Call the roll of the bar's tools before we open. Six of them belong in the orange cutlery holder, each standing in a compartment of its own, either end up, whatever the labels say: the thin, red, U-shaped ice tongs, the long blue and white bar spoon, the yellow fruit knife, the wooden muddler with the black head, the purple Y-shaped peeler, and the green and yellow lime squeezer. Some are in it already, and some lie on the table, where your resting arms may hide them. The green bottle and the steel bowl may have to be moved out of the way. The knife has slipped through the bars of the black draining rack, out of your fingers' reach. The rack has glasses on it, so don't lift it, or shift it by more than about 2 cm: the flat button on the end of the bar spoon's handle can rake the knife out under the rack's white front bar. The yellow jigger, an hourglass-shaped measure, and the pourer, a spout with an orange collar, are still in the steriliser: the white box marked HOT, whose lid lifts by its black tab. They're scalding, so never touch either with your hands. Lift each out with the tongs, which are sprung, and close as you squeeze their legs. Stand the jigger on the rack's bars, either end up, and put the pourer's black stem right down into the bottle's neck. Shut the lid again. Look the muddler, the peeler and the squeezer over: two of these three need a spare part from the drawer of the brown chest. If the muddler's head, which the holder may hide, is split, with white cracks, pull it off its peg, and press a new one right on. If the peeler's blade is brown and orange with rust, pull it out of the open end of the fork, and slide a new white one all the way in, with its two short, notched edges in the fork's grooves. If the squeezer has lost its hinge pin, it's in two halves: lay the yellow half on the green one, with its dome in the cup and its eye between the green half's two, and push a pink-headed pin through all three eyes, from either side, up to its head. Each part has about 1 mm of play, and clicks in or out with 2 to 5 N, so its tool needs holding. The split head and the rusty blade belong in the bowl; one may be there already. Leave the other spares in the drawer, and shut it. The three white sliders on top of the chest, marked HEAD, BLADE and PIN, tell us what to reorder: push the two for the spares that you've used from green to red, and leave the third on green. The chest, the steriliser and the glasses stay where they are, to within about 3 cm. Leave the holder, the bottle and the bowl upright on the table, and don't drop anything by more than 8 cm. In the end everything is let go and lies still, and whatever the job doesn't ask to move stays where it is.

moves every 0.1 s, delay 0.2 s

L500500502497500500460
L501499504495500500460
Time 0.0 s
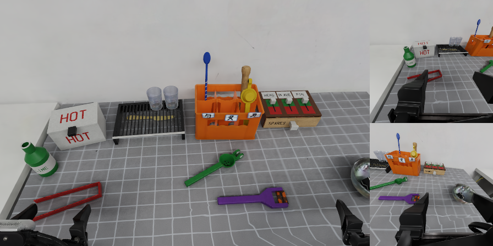C548 R581613292504537593599490500100 L431613293501535594600503498100

L502500513489502501460
L504497522486503501479
L509495529485505502492
L513495532485507503500
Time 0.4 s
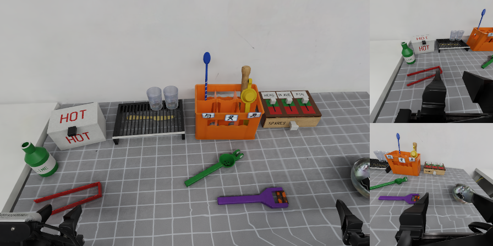C548 R581613292504537593599490500100 L431616294501546589600504496048

L519495532485510504500
L522495531485512505500
L526493530488514505500
L528493527488516506500
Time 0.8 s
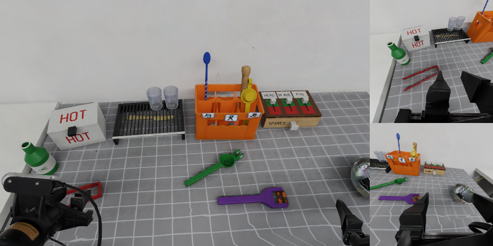C548 R581613292504537593599490500100 L435616303507563577599506486044

L532495522490518506500
L535496520490520506500
L539499517491521505500
L542501515492521505500
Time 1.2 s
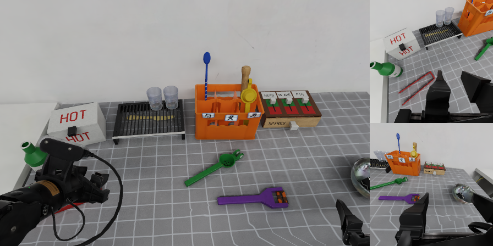C548 R581613292504537593599490500100 L445614312515573566594511467044

L544504512493521505500
L544504511493520505500
L531503507495514503500
L531504505495514503500
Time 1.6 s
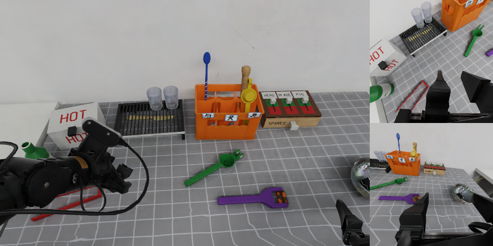C548 R581613292504537593599490500100 L458616316524581554582513444044

L536507505495516503500
L531505504496513502500
L533506502496514502500
L537508501495515503500
